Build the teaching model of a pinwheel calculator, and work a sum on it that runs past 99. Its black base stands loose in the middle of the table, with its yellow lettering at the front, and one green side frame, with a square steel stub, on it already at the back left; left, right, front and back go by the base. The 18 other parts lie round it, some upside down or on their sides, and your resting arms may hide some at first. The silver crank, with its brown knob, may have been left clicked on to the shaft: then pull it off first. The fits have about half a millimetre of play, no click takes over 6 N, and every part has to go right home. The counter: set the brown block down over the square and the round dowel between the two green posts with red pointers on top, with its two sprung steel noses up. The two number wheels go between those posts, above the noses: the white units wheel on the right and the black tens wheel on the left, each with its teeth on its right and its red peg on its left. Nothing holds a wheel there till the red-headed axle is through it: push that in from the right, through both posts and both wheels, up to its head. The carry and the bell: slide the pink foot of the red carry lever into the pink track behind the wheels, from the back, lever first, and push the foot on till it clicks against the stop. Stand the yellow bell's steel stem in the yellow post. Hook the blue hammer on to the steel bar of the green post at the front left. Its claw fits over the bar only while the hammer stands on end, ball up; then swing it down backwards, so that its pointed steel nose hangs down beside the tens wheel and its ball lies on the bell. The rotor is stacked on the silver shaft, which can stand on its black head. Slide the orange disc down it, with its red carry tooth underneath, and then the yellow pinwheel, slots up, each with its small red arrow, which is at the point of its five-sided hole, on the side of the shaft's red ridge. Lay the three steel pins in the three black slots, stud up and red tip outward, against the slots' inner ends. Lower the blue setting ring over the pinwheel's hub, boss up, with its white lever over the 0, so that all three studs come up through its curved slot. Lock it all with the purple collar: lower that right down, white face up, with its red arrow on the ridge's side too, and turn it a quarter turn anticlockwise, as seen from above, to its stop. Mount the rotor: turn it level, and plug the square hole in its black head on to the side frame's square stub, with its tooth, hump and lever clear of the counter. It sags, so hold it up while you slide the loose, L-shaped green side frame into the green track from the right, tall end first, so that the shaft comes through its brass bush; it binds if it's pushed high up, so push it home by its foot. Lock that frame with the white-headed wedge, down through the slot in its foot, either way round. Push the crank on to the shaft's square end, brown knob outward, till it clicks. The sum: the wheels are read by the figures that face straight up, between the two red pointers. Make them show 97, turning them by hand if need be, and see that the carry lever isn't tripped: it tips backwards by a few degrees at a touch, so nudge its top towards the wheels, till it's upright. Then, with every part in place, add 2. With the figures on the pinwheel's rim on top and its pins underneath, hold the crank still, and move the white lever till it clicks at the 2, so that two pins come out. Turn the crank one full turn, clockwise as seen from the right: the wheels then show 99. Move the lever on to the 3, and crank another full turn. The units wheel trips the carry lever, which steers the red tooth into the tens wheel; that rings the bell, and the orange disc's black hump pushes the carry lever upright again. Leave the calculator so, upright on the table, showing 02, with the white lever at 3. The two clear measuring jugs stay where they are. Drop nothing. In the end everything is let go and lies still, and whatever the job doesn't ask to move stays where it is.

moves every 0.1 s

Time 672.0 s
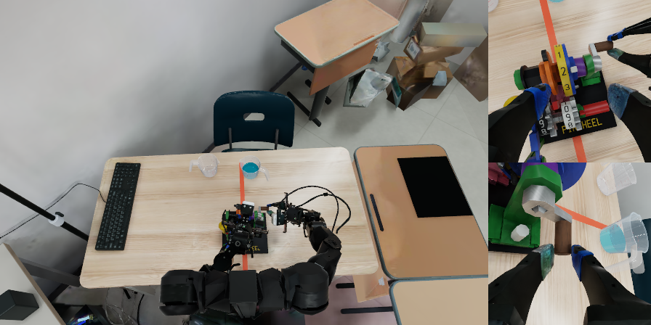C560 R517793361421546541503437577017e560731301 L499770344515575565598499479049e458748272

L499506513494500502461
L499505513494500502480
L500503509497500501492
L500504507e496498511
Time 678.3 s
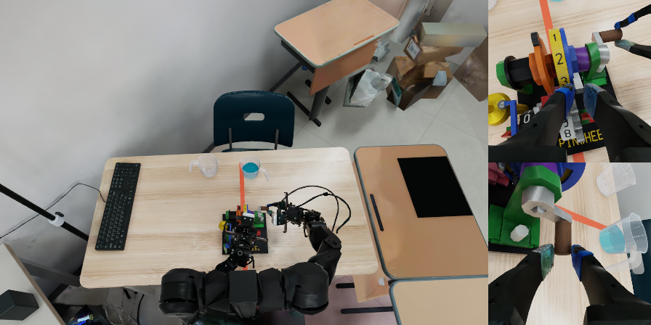C560 R517793361421546541503437577017e560731301 L500781342515564575598501480010e455748264

L501497502500501500508
L499491505501500500507
L496486506501498500500
L496479504499498500505
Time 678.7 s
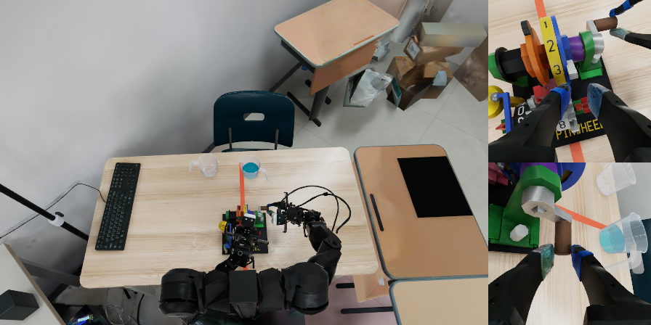C560 R517793361421546541503437577017e560731301 L501782339516570569597500477018e455748264

L496473503498498499505e505500502
L496470505499498499540e507501504
L495469508500497498540
L496477511502498499537
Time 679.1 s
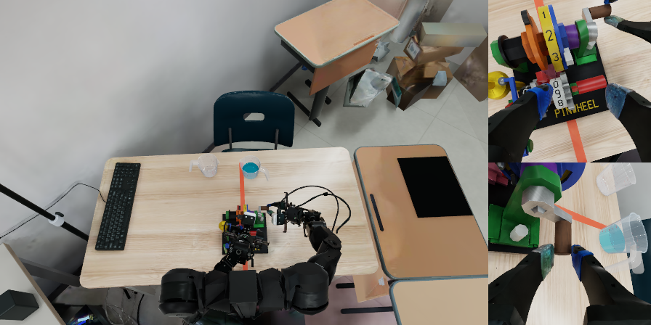C560 R517793361421546541503437577017e560731301 L501777335517578560597497476060e456748265

L495482515506497499518
L495487513506497500507
L495488512506497500500
L496488512505497499500
